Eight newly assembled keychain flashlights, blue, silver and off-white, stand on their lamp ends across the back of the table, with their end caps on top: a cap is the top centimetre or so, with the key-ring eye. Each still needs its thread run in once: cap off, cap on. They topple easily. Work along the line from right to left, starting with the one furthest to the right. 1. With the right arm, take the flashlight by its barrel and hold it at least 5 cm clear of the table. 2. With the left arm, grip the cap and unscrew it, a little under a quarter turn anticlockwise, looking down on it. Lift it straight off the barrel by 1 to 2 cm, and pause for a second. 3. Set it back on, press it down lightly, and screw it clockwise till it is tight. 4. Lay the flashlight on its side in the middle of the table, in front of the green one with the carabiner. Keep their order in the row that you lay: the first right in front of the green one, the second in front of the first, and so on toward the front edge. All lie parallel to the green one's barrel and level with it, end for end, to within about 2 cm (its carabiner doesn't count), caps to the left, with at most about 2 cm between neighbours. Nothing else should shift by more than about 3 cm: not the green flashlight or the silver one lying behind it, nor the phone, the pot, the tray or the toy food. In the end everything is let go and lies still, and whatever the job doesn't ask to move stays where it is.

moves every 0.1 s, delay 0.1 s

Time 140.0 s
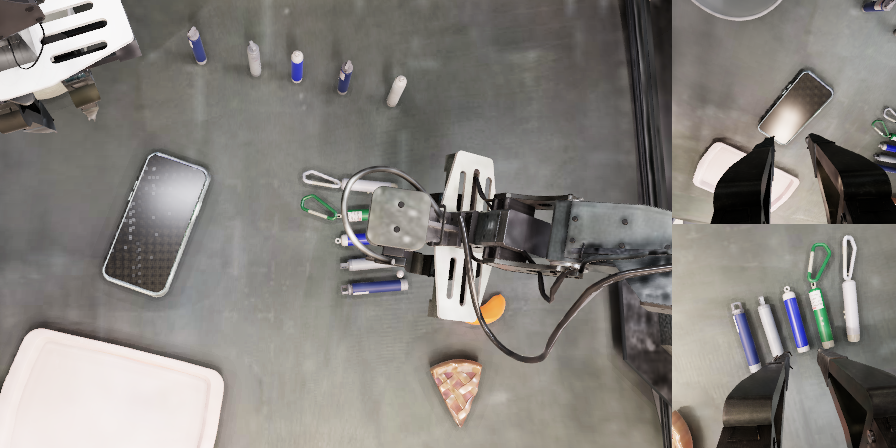C580 R529664273457590511514495599019 L454630292498600500592502538025

R506500530504511521500
R506500531505512520500
R508500533505513520500
R509501534506513520500
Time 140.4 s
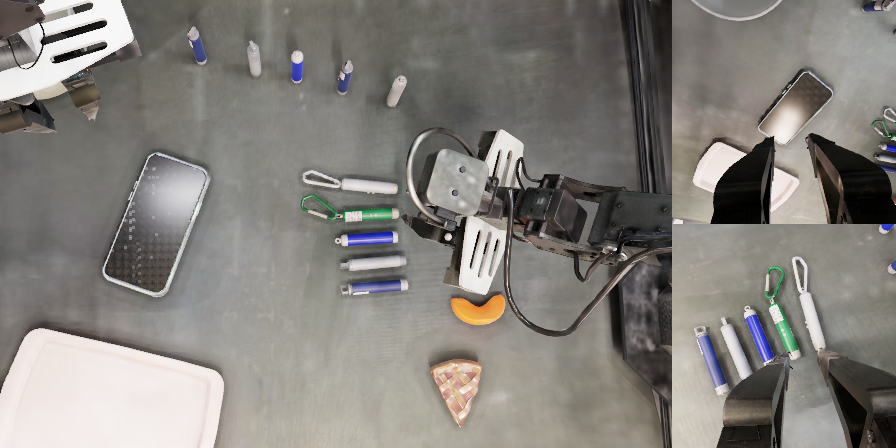C580 R530664282439576522528495596019 L454630292498600500592502538025

R510503534506512519500
R511504534507512518500
R511504534507512517500
R509504524504509511500
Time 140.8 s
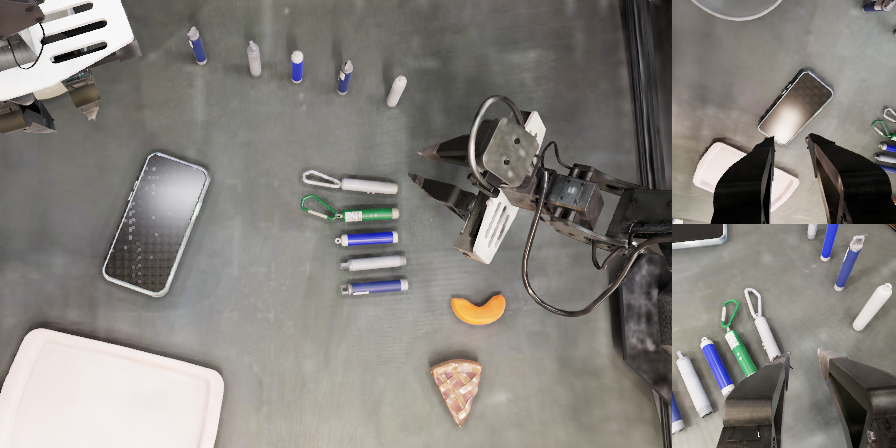C580 R533664293427558536542497591019 L454630292498600500592502538025

R509503521504508509500
R508504519504507508500
R508504519504507508500
R508503518503506507500
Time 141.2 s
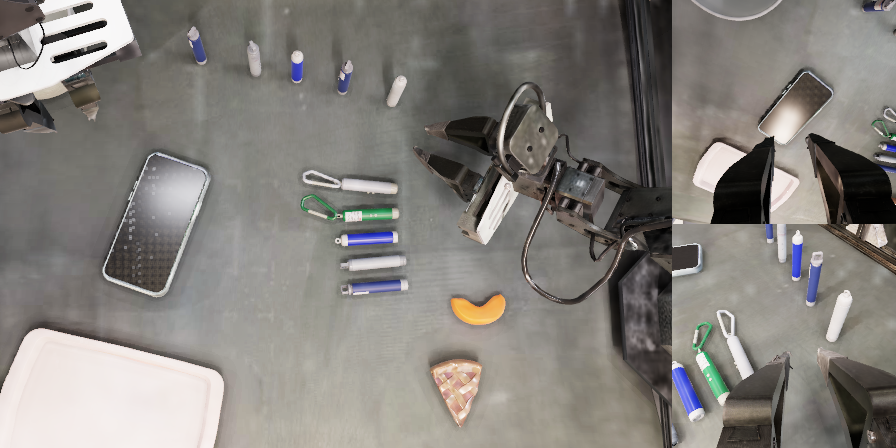C580 R534664300423546545549498587019 L454630292498600500592502538025

R508503513502505505500
R508503511501504504500
R507504510501504503500
R507504510502504504500
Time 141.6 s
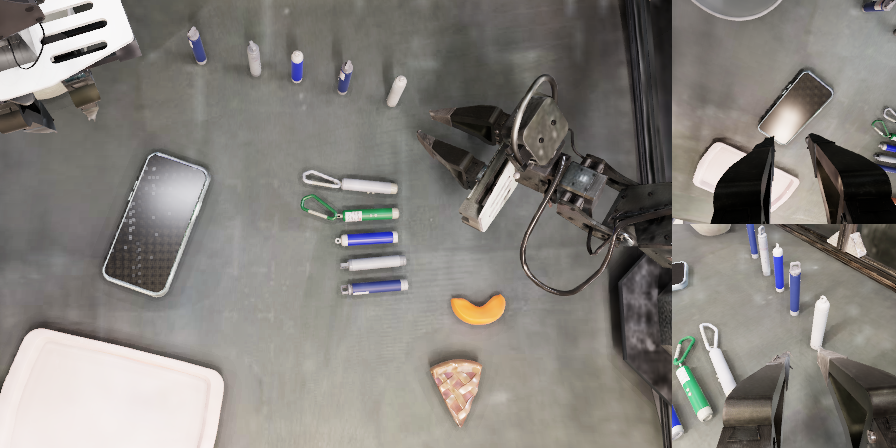C580 R536664304423540549553499585019 L454630292498600500592502538025

R507504511502504504500
R507503510502504503500
R506502507501503502500
R505503504
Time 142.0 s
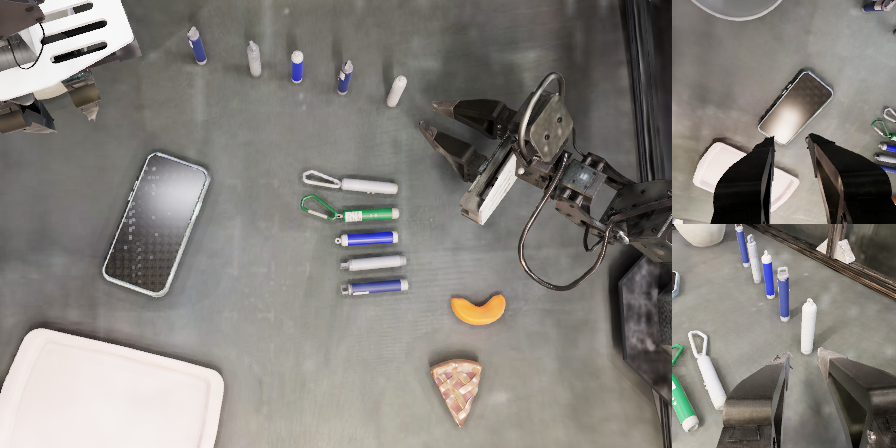C580 R536664307422535553556499583019 L454630292498600500592502538025

R505503503
R505503502
R504502503
R505502503
R504503502
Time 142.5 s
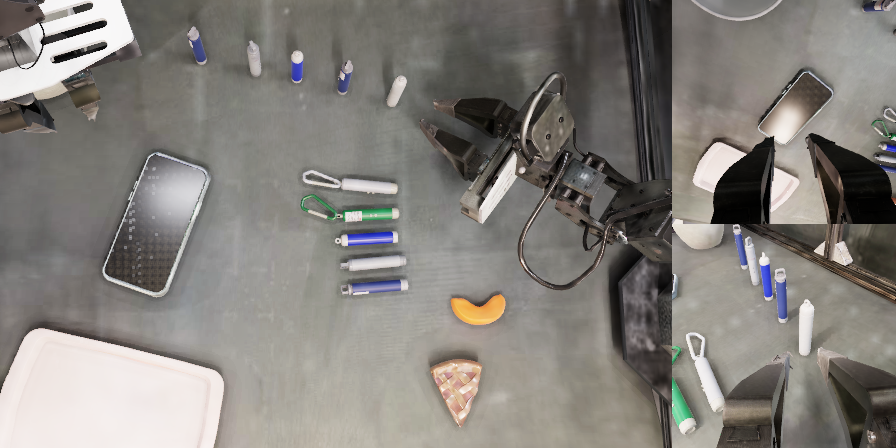C580 R537664307423534553556499583019 L454630292498600500592502538025

R503502501
hold
hold
hold
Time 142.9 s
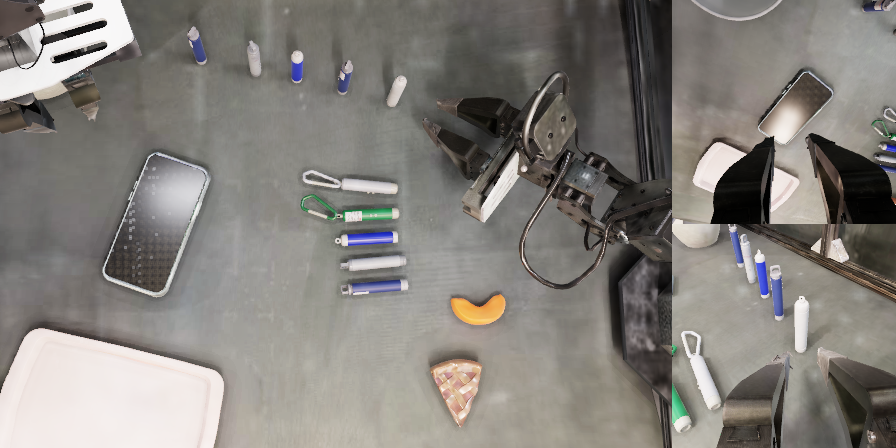C580 R537665307423535554557499582019 L454630292498600500592502538025

hold
R493505506500500500514
R487509511500500500513
R483509514500500500508
R483506513
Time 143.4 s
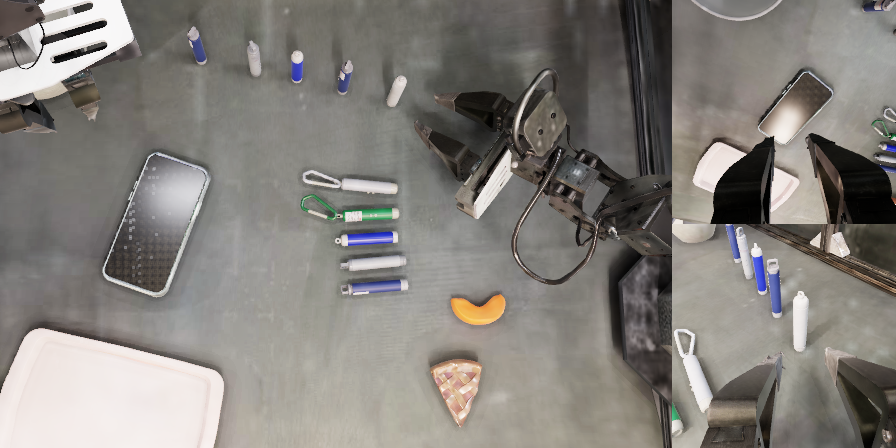C580 R536667309424536554558499582031 L454630292498600500592502538025

R486504510
R488502508
R489501507
R489500507
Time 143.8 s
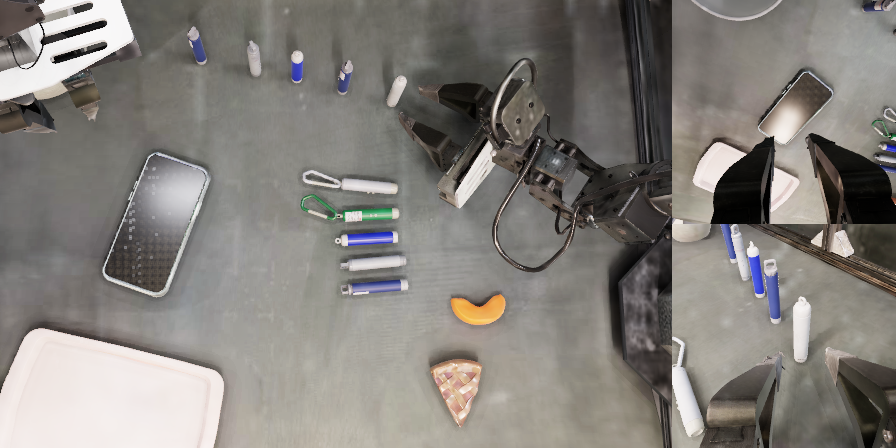C580 R532670312424536554558499582031 L454630292498600500592502538025

R489499508
R489499508
R490499507
R492498505
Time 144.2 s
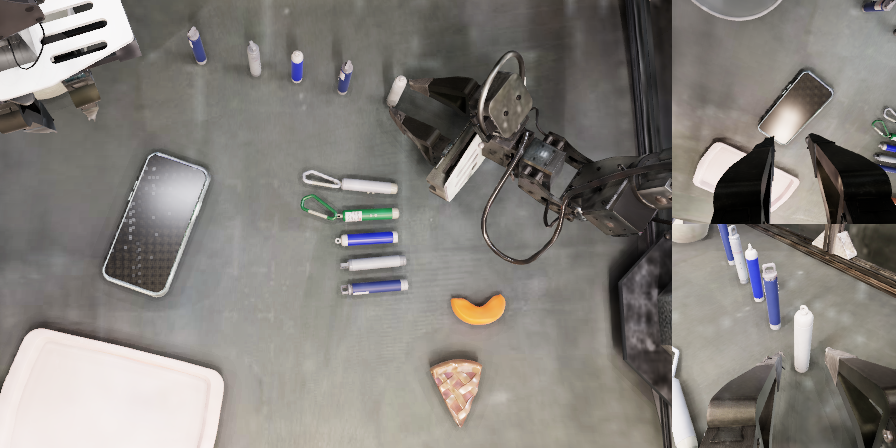C580 R530670314424536554558499582031 L454630292498600500592502538025

R494497504
R496498503
R496498502
R496497502
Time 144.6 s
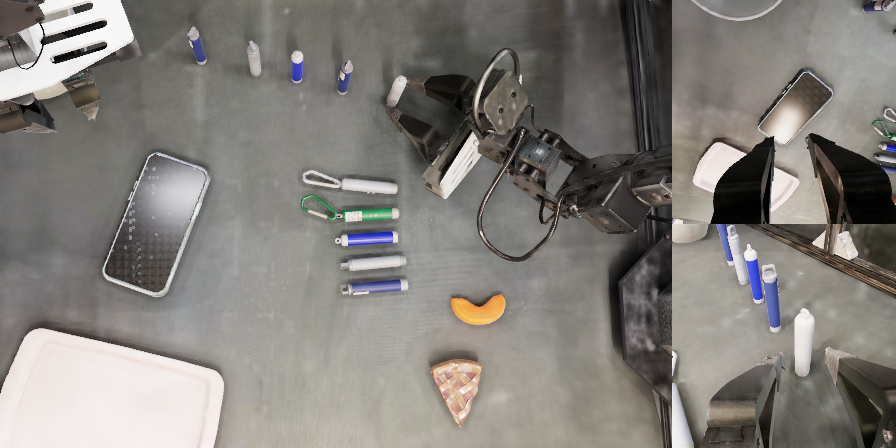C580 R529671315424536554558499582031 L454630292498600500592502538025

R496496502
R497497501
R498498501
R498498500
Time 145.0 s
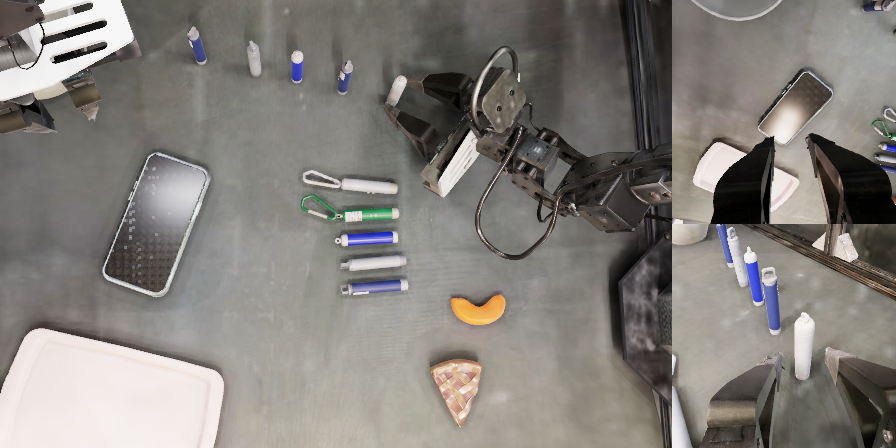C580 R528670315424536554558499582031 L454630292498600500592502538025

R498498500
hold
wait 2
R500499500500500500468
R499499499500500500468
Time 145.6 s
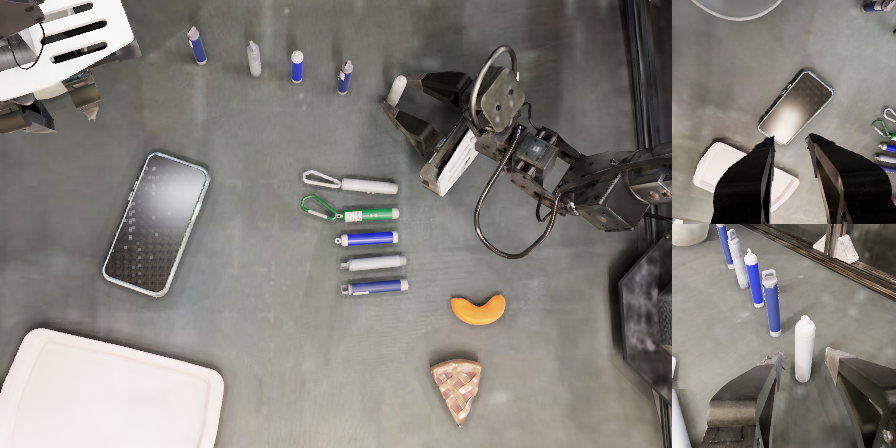C580 R528670315424535554558499582025 L454630292498600500592502538025

R499499499500500500482
R499499499501500500488
R500499499500500500488
R499499499500499501488
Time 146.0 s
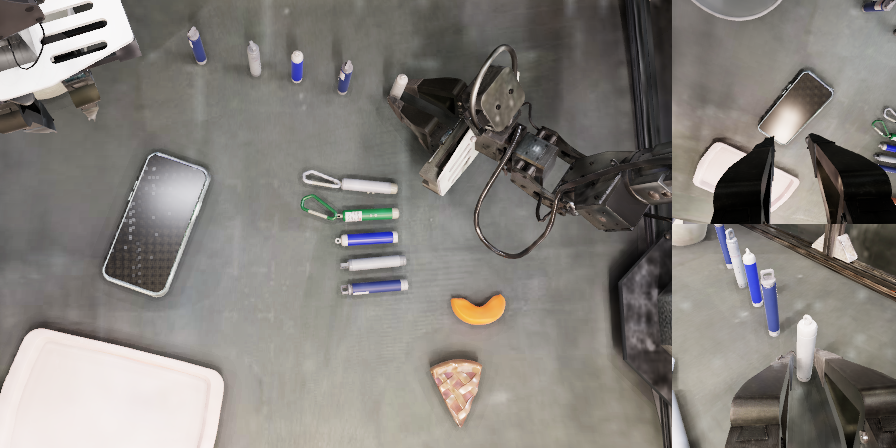C580 R528670315424536554558499581013 L454630292498600500592502538025

R499492498
R499485499501500501490
R495475497503500501490 L515502500
R491470492504500501490 L530503500
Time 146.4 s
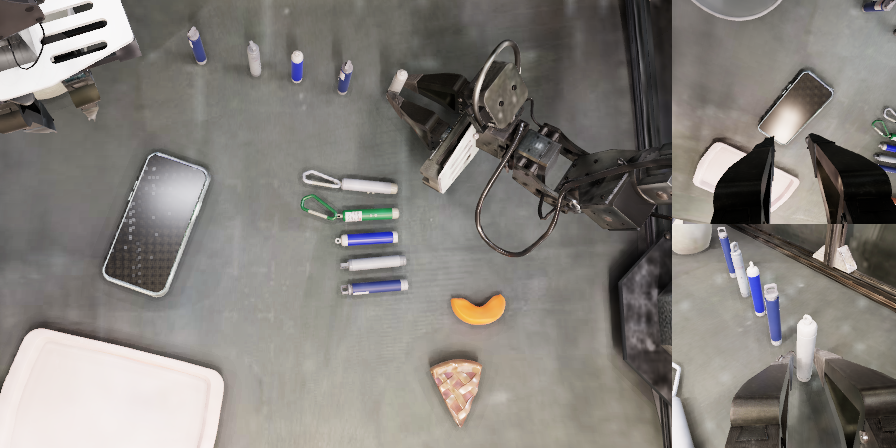C580 R527666316423534555558499582013 L455630292498600500592502538025

R491477491503499501490 L530502501
R483485487501497500490 L531501499
R476489485501496499490 L532501500
R469487482501495499490 L533501499
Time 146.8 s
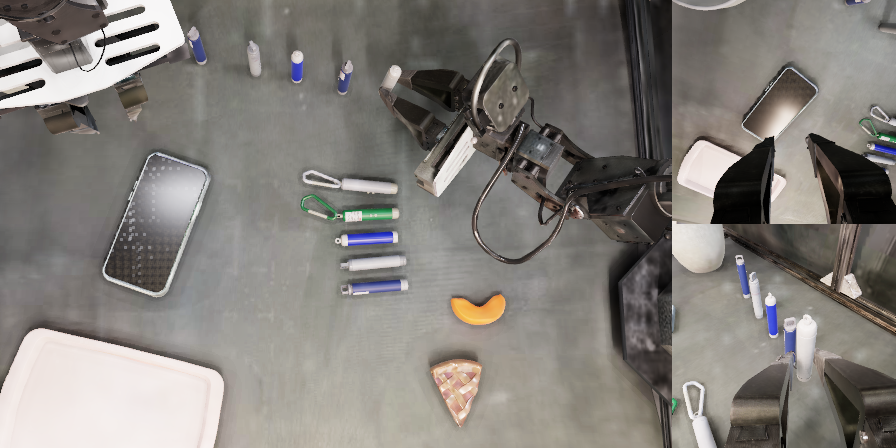C580 R523658313422531554556497583013 L464632292497600500592503539025

R466489480501495499490 L534502499
R464493480500495499490 L535501500
R464494481499495500490 L534501499
R464496480498496499490 L534502499
